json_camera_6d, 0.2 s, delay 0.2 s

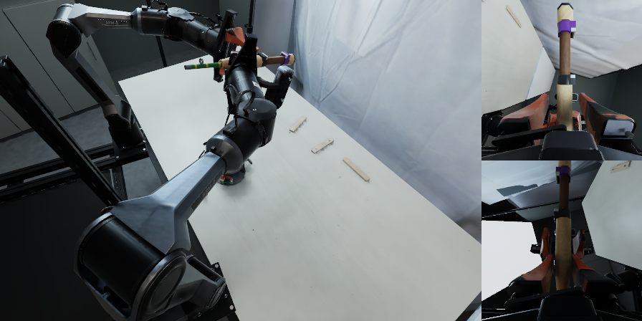R -11 -216 527, -17 -72 68, -24 70 68, 26. L 18 -234 557, 81 53 -24, 25 -69 -68, 52. Camera 688, 1 -61 -79
{"right": {"position": [-0.011, -0.216, 0.527], "rotation": [0.956, 0.053, 0.290, -0.244, 0.695, 0.676], "gripper": 0.026}, "left": {"position": [0.018, -0.234, 0.557], "rotation": [0.529, -0.491, 0.693, 0.253, -0.688, -0.680], "gripper": 0.052}}

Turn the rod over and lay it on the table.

{"right": {"position": [-0.010, -0.216, 0.527], "rotation": [0.955, 0.053, 0.290, -0.244, 0.696, 0.675], "gripper": 0.000}, "left": {"position": [0.021, -0.235, 0.558], "rotation": [0.516, -0.495, 0.699, 0.252, -0.693, -0.676], "gripper": 0.053}}
